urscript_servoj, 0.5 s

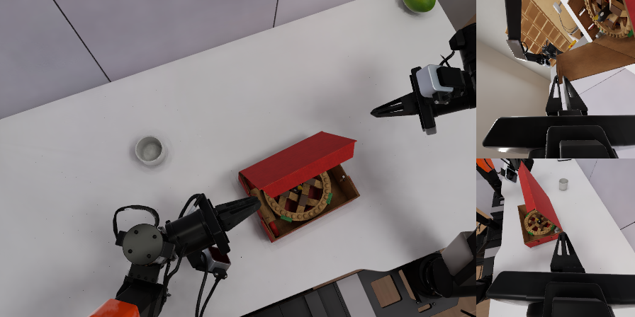R joints -17 109 -93 74 63 -95, 322 -268 188, 23 85 -47, 97 -25 1, 0. L joints -36 107 -32 -76 -51 140, 254 -7 181, 8 -100 -1, 74 6 -66, 8. Camera 171 51 843, 24 -9 -97, -36 -93 0
servoj([-0.2961, 1.8975, -1.6147, 1.2990, 1.0971, -1.6509]) # right
rq_move(255) # right
servoj([-0.6339, 1.8624, -0.5612, -1.3245, -0.8885, 2.4507]) # left
rq_move(235) # left

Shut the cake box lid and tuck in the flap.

servoj([-0.6201, 1.8533, -0.5425, -1.3567, -0.8940, 2.4397]) # left
rq_move(236) # left
